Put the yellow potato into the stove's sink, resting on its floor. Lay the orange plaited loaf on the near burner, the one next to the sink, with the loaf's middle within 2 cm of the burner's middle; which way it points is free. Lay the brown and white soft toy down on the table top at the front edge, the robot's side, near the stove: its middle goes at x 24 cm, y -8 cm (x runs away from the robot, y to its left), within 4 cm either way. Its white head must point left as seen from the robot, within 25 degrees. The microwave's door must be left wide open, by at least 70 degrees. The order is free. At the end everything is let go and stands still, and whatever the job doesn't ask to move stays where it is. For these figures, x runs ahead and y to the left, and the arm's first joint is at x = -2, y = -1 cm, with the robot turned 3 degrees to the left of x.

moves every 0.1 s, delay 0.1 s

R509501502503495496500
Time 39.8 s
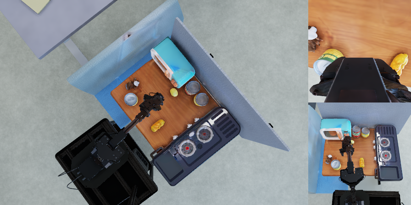C587 R496757259482598495427490568049

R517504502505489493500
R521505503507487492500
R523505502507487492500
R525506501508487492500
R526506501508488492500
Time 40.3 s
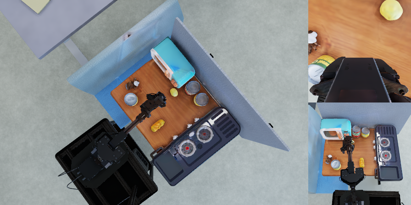C587 R504758263497600508412494547049

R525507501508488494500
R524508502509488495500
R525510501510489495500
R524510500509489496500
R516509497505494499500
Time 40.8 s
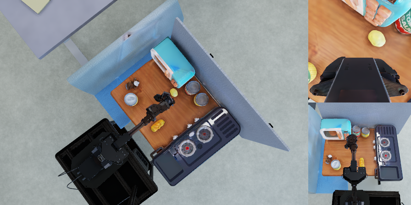C587 R515758266506596527403499524049

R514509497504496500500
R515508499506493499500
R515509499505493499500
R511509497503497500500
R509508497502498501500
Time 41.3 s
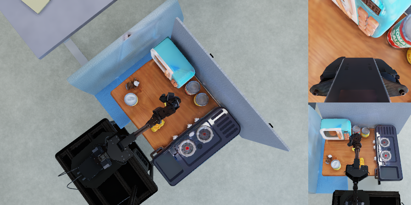C587 R521759267506593537401501514049

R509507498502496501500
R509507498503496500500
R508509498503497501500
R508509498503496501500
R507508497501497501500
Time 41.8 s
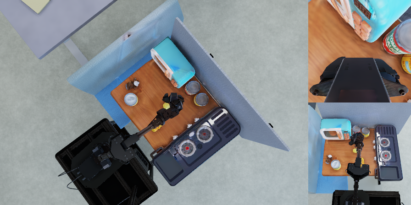C587 R525759269505590544400502506049

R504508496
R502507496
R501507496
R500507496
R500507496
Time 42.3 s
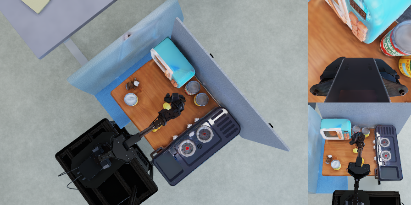C587 R526760268505589545400503506049

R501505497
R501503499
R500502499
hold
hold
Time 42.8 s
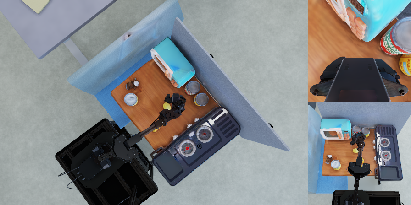C587 R526761268505590544400502506049

R496501495495495500500
R492503489489491500500
R491504487487489500500
R490503490487488499500
R490503490487488498500
R489503490487488498500
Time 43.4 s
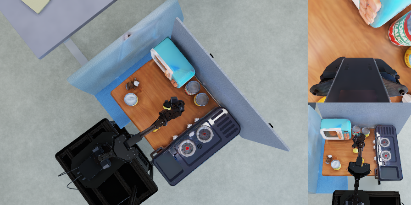C587 R524764260500597525400502491049

R488504491487488498500
R487506492487487497500
R487513492488488497500
R487517492489489497500
R491518497494493498500
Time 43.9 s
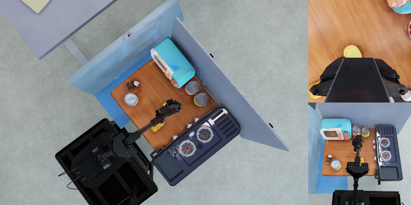C587 R520769254501600503404502473049

R494520502498496499500
R497518502
R496518500
R496512501
R496507501
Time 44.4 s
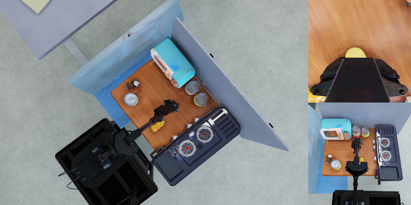C587 R520776254502600502404503471049

R497505501499499500494
R497503501499499500494
R496503501499499500488
R497502501499499500488
R497502502499498500488
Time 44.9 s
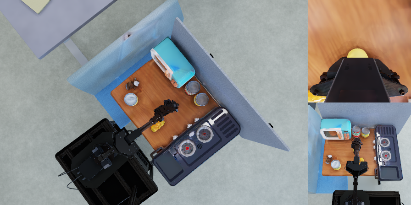C587 R519776254502600502404503471036

R497501502500499500488
R498501501500499500488
R498502500500500501488
R498501501500500500504
hold
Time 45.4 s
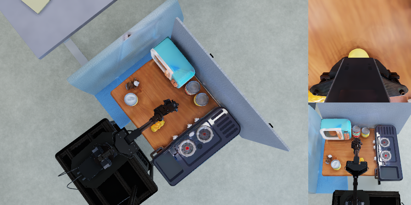C587 R519776254503600502405503470034

R499492500
R499483500
R499470500
R501459500
R505466502502500497500
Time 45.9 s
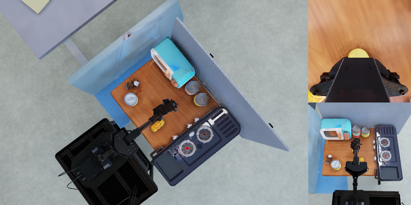C587 R516772253498600499405498469034

R506480502502500497500
R505490500
R505491501
R504492500
R504492500
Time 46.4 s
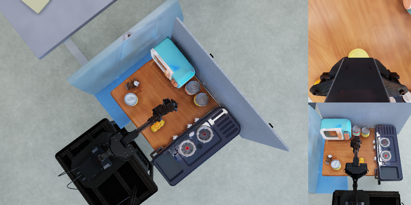C587 R517768254500600500405500469034

R504494500
R503495500
R502496499
R500498499
hold
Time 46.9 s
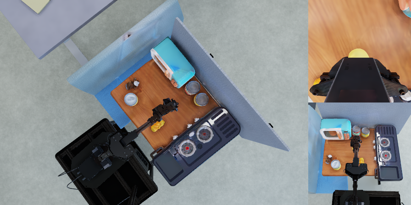C587 R518767255501600501405501469034

hold
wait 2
R500492491500503500500
R500484482500506500500
R501483472501508499500
R501489463500508500500
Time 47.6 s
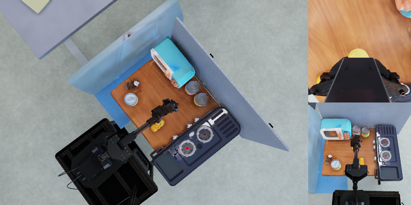C587 R517761251502600502404503472034

R502492459500509500500
R503495459500509500500
R502496458500508500500
R502498458500508500500
R502499458500508500500
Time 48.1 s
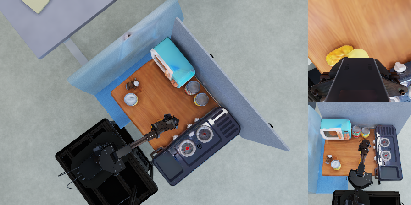C587 R517759232500600501401500484034

R502499458500508499500
R501500457500508499500
R501501457500508499500
R501502457500509500500
R501502458500509500500
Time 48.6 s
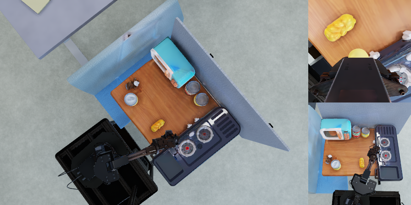C587 R518759214501600500400501494034

R501503458500509500500
R500504458500508500500
R500505457500508500500
R500508457500510500500
R500511458500510499500
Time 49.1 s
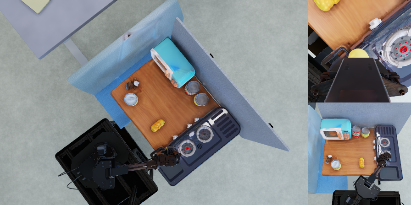C587 R519759195502600500400502506034

R499513462500509500500
R497511474500507501500
R497517483500505502500
R497522488500504502500
R497523489500504503500
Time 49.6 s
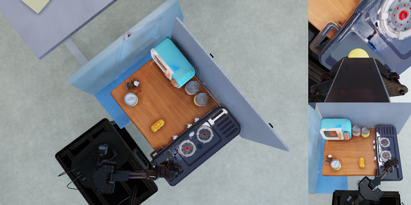C587 R520763184505600499401505516034

R496521490501503503500
R497516494501503502500
R496515497
R497515499
R497515500
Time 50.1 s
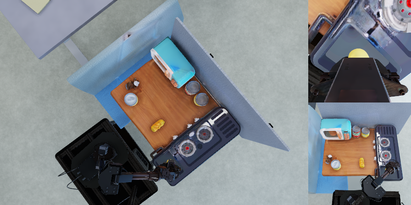C587 R520768181504600499402504518034

R497515500
R497515500
R496515500
R496512500501501502516
R497508500501501502516
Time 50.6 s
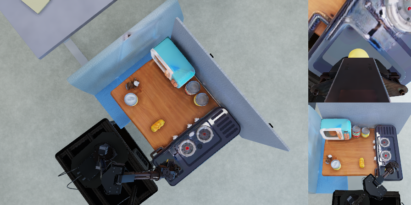C587 R520771181504600499402504518038

R497507499500501501511
R497507499
R497506500
R497506500
R498505500
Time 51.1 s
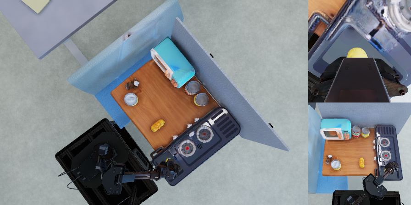C587 R520772181504600499402504518049

R499504499
hold
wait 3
R500489501
R500477501
R499468506500506500500
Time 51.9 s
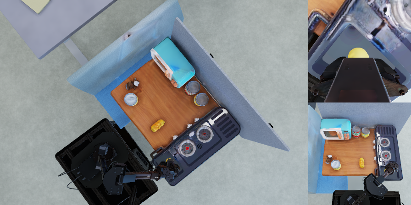C587 R518772181500600500402500518049

R500462512500512498500
R500469524499515496500
R496480532499515496500
R496488529500507498500
R494493531500506499500
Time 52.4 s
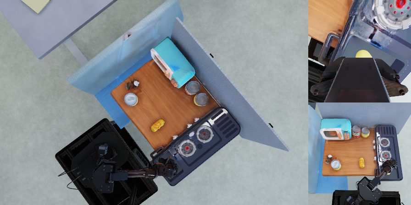C587 R516762189502600500409502543049

R492495535500511499500
R492496535500508499500
R492495537499508498500
R491496539500511499500
R492496536500507499500
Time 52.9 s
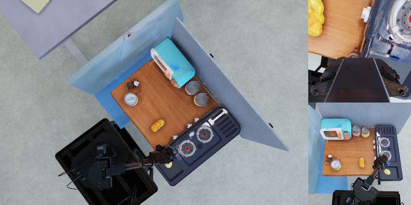C587 R511763204499600500423499564049

R493496533500506498500
R493496530500507498500
R494496526500505498500
R496496522500503498500
R496496518500503498500
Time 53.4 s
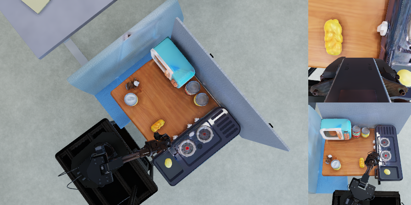C587 R509763216499600500433500574049

R497496515501502498500
R498496513501501498500
R498496511500502498500
R498496511500502499500
R498497511501501499500
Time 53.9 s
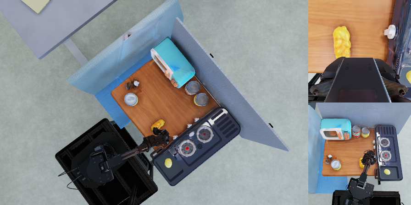C587 R507763220500600500437500578049

R498496511501501499500
R499496508
R500496505
R500497504
R500497503
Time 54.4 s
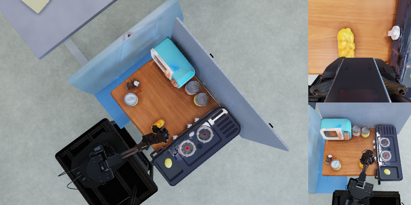C587 R507763222499600500438500578049

R501496503
R500496503
R500497502
R500498502
R501498501
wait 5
R498504509
R497508518500501499500
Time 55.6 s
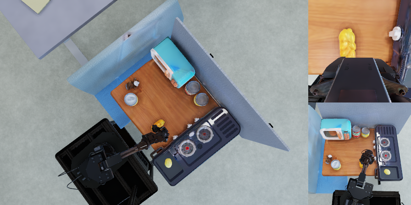C587 R506763223500600500438500579049

R497518521
R496528520
R496532511498498502500
R497530504498498502500
R497525499498500503500
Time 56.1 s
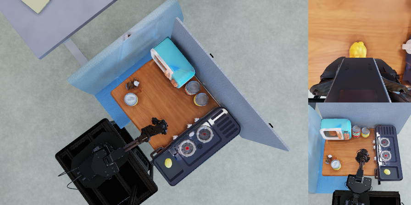C587 R507770232505600502438502578049

R496521498498500503500
R497515498
R496512497
R497509498499500502494
R497507498499500502494
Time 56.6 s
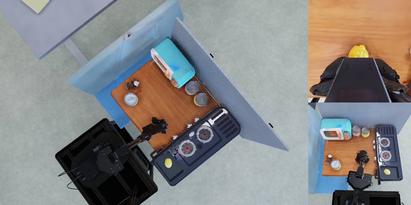C587 R507775232504600501438502578047

R497506498499500502488
R498506498499500502488
R498506498499500502488
R498505498499500501488
R498505498499500501488
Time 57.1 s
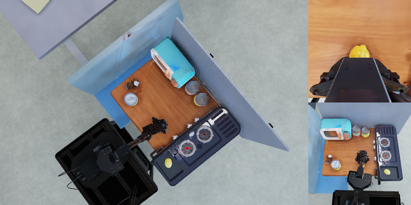C587 R507775232504600501438502578035

R499504499499500501488
R498503499500500501494
R498503499500500501494
R499494499500500501494
R499485499500500501504
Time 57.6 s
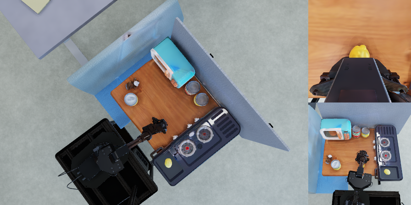C587 R507775232504600501438502578034

R499472499
R501460500
R504468502502500497500
R507479503502500495500
R505487502501500496500
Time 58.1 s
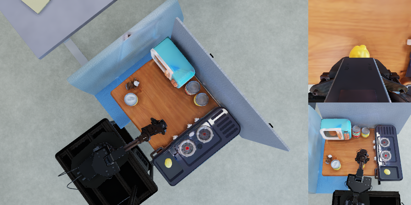C587 R504769230498600499438500578034

R504488502502500497500
R504489502502500497500
R504489502502500497500
R504491501
R502495500
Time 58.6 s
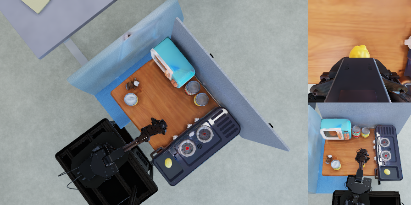C587 R505767231501600500438501579034

R501498500
hold
hold
R509492494
R517486486500502500500
R524487481
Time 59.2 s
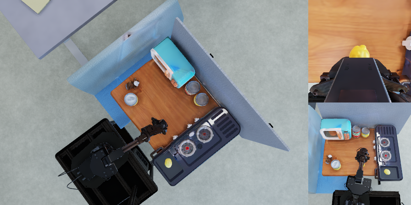C587 R507763231501600500437500578034

R529491475500503499500
R530494473500504500500
R529498472499504501500
R529502471499504502500
R529503471499504502500
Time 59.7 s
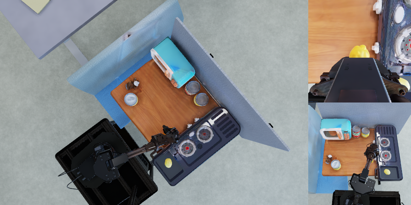C587 R522757220505600501440502580035

R518505480499503502500
R517507480500502503500
R523506477500502503500
R529506473499503502500
R517508480499503502500
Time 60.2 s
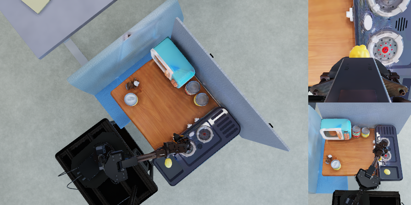C587 R534755211505600500442502582035

R513512484500503502500
R515514484
R515515484
R511515485500502503500
R509513488500502503500
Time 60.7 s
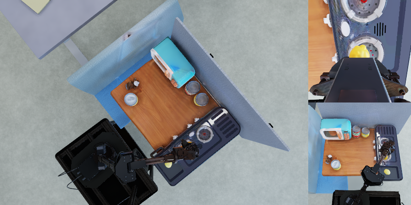C587 R541758204505600500445503583035

R505514492
R501516496
R500516497
R499516498
R499516498
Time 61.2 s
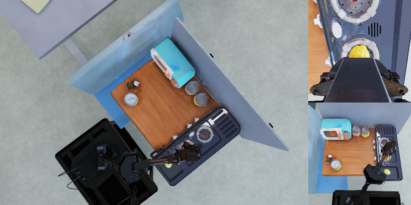C587 R543760203503600500445502584035

R499516497
R498513498500500502516
R497511498500500502516
R498510497500500502510
R498509497
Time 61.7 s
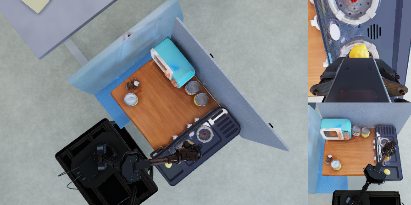C587 R543762203504600500445502584049

R498508498
R498508498
R498507499
R498505499
R499503499
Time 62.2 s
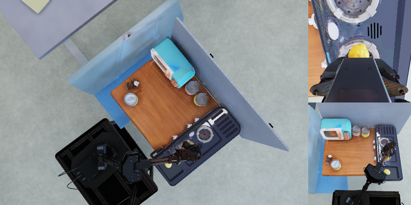C587 R543764202502600500445502584049

hold
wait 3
R500487500
R500474500
R492471510499501499500
R485472520498501496500
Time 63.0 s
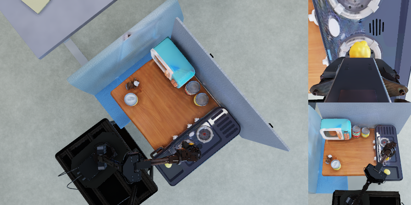C587 R542761202500600500446500584049

R481473525498501495500
R478481530497500496500
R476486534497499497500
R475489534497499497500
R483490526498499497500
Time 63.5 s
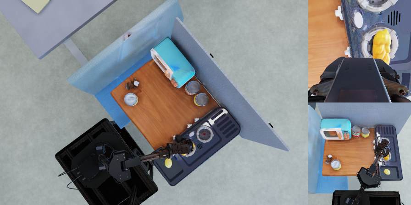C587 R530756213501600495450505587049

R483491525499498496500
R478493528498500496500
R474493532498500497500
R482492526499498497500
R481492526499498497500
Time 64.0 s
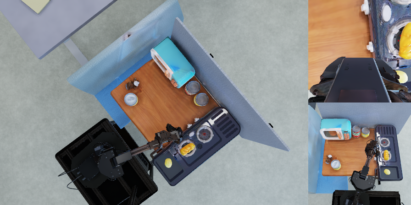C587 R520755224503600493451508587049

R478494528498500497500
R474495532498499496500
R481494526499498496500
R480494525499497497500
R478495527498499497500
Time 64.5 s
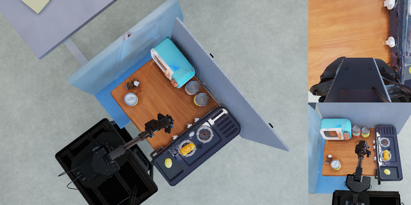C587 R511755235505599489454512588049

R473496531498499497500
R479495525499498498500
R478495525499498498500
R476496527
R472496531498499498500
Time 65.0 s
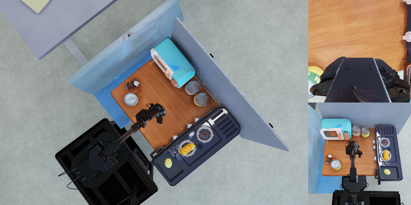C587 R501756247507599488456514589049

R479495524498498498500
R478497524498497498500
R477497528499500497500
R473498532498499498500
R478499524498498499500
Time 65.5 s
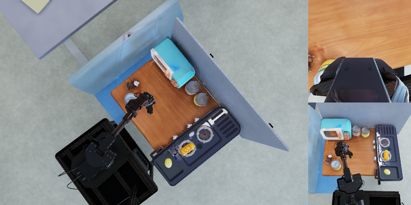C587 R490755258509598485458517589049

R478500524498498499500
R476500527498500498500
R473500531498499498500
R478500523498498499500
R479500522498499499500
